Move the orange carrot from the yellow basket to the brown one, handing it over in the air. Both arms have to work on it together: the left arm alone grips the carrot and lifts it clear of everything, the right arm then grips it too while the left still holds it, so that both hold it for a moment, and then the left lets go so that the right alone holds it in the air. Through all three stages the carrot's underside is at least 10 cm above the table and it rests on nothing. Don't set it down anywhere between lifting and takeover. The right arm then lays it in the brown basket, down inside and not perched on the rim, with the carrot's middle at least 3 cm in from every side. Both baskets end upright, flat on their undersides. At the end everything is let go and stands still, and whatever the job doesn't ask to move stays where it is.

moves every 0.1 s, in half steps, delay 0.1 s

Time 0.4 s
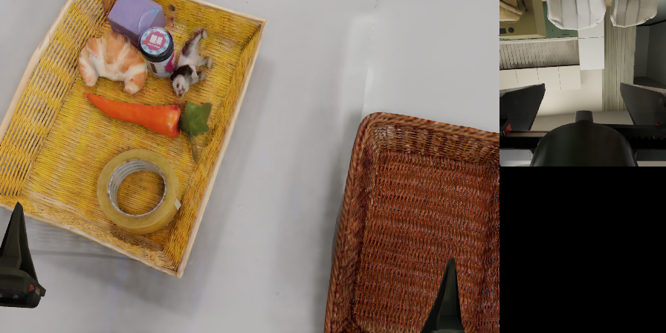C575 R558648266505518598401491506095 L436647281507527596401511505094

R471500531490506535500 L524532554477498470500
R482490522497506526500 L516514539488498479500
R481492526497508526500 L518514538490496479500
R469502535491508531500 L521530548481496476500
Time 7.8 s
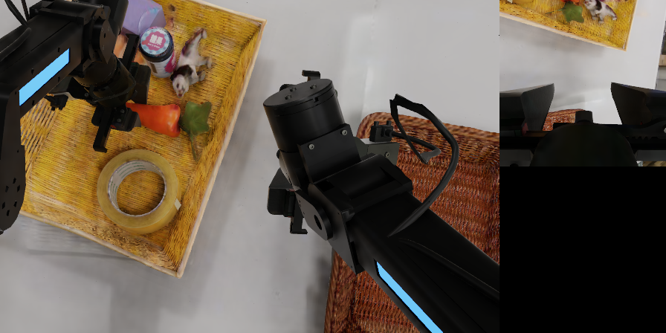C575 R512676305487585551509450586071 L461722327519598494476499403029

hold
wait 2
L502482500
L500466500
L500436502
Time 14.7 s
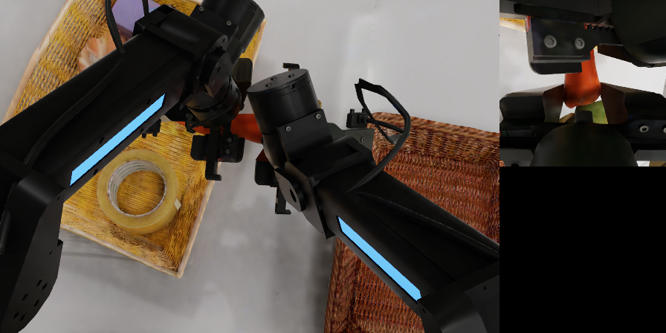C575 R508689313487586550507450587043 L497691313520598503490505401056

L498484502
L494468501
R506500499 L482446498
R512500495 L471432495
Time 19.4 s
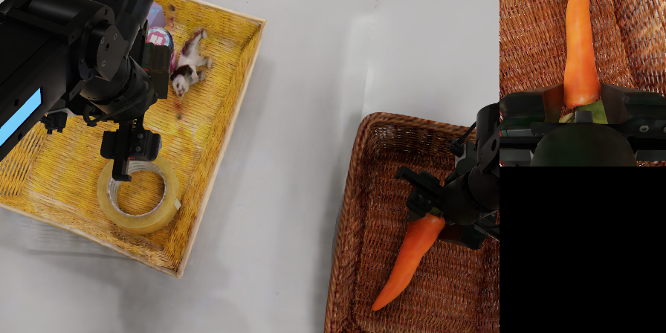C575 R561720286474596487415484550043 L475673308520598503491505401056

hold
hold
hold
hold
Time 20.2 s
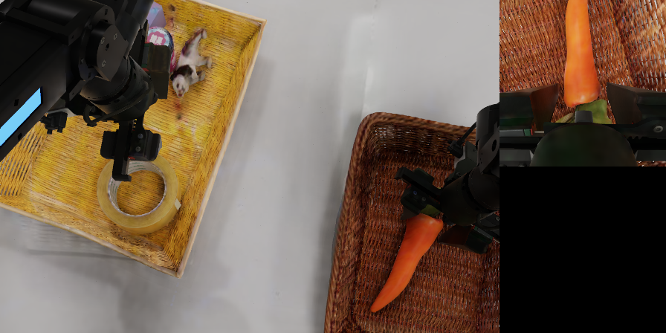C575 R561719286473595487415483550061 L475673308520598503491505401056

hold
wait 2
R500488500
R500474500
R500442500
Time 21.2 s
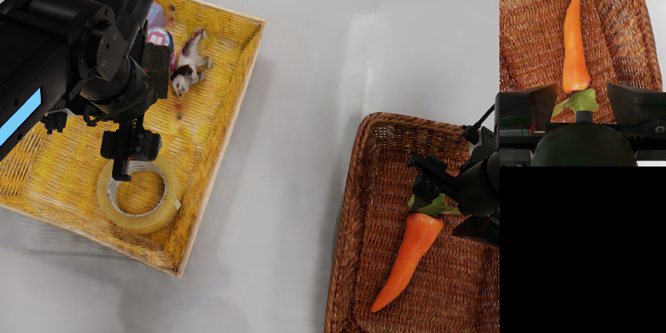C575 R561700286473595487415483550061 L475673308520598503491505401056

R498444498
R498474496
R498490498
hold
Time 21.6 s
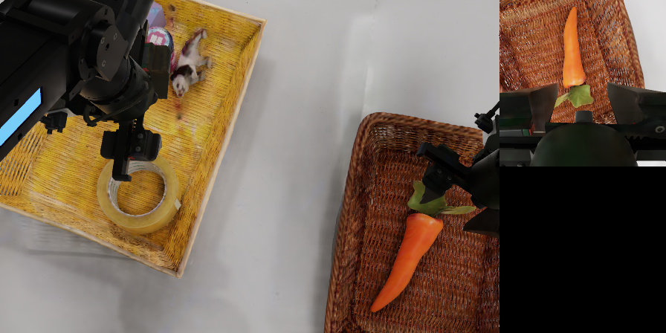C575 R561694286473595486415483551061 L475673308520598503491505401056

hold
hold
hold
hold
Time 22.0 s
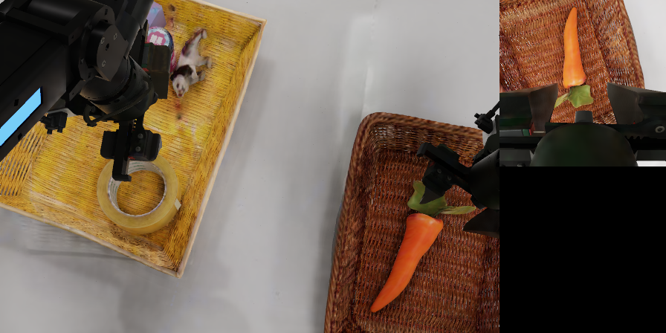C575 R561694286473595486415483550061 L475673308520598503491505401056

hold
hold
hold
hold
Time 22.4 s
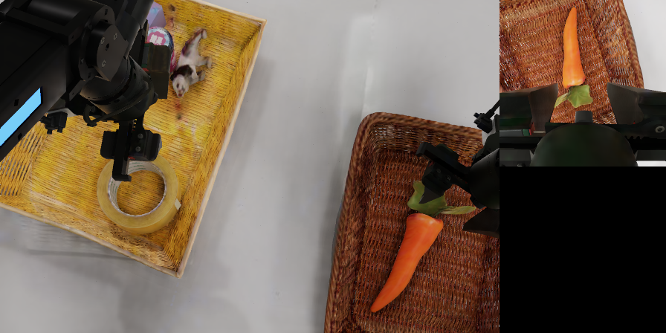C575 R561693286473595487415483550061 L475673308520598503491505401056

hold
hold
hold
hold
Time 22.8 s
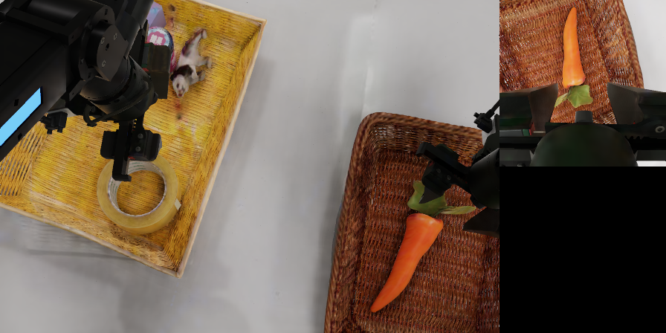C575 R561693286473595487415483550061 L475673308520598503491505401056

done
